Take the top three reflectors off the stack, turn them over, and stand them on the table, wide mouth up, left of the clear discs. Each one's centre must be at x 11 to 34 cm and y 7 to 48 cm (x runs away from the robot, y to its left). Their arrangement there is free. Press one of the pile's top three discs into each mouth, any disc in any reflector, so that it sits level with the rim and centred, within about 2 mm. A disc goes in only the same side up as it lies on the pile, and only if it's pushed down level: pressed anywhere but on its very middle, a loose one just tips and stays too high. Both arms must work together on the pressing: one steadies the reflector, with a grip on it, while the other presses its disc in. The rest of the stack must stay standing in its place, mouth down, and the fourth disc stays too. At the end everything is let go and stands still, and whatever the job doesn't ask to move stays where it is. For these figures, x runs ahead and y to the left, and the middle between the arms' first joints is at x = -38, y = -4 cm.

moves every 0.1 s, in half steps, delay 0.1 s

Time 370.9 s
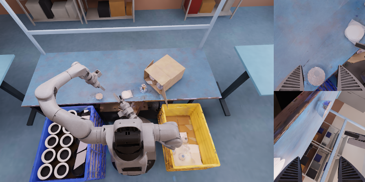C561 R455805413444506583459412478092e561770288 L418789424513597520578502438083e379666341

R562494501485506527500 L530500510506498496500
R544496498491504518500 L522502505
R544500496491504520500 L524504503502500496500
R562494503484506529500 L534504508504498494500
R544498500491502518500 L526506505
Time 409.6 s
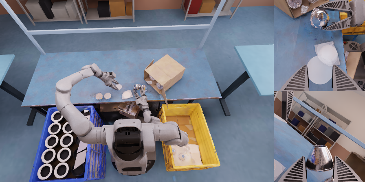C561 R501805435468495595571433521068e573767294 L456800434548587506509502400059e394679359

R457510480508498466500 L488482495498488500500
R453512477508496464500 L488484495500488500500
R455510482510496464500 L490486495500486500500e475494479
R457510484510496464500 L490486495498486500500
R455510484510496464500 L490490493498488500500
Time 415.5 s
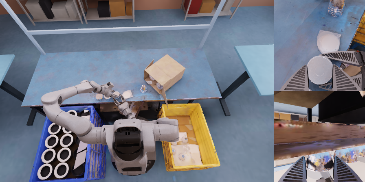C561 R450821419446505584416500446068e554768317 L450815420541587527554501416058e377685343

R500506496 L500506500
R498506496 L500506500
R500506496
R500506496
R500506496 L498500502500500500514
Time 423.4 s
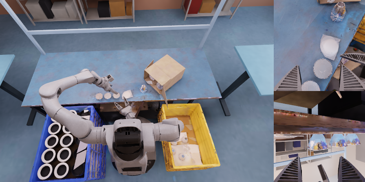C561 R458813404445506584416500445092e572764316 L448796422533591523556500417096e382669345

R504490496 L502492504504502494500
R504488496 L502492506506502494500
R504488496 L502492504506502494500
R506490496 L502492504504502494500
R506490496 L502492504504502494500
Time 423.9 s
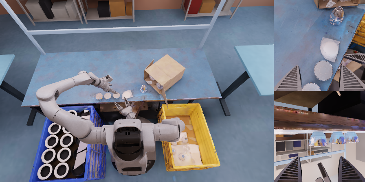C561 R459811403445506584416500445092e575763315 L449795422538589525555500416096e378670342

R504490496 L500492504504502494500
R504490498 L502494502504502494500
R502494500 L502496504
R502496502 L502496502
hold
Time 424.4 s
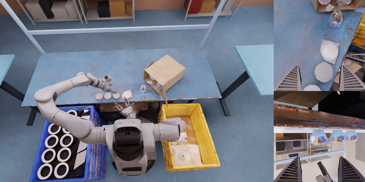C561 R460810402445506584416500445092e577763315 L448794423541587527554501416096e377671340

hold
hold
hold
hold
hold
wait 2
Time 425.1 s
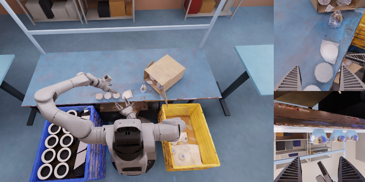C561 R460810402445506584416500445092e577763316 L449794423541587527554501416096e377671340

hold
hold
hold
hold
hold
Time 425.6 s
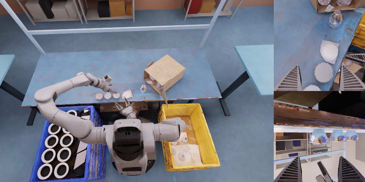C561 R460810402445506584416500445092e577763316 L449794423541587527554501416096e377671340

hold
hold
hold
hold
hold
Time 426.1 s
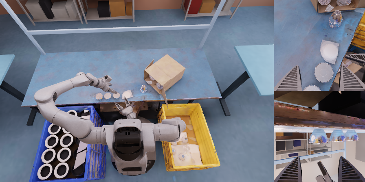C561 R460810402445506584416500445092e577763316 L449794423541587527554501416096e377671340

done
